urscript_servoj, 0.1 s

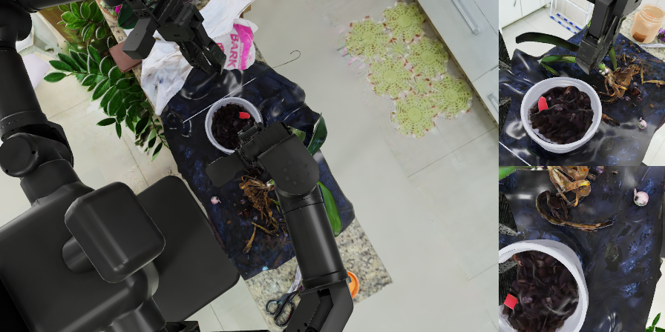R joints 68 -152 -80 -101 -12 -18 72, 391 40 152, 0 21 -98, 0 98 21, 26. L joints 78 100 101 -111 27 -20 -78, 407 209 267, 16 -58 -80, -53 63 -56, 28. Camera 271 -133 1198, 8 13 -99, 83 -55 0
servoj([1.1909, -2.6544, -1.3958, -1.7678, -0.2170, -0.3226, 1.2539]) # right
rq_move(184) # right
servoj([1.3687, 1.7526, 1.7657, -1.9332, 0.4753, -0.3576, -1.3569]) # left
rq_move(181) # left

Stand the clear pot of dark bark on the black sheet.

rq_move(182) # right
servoj([1.3917, 1.8695, 1.7191, -1.8782, 0.3734, -0.5323, -1.4268]) # left
rq_move(183) # left
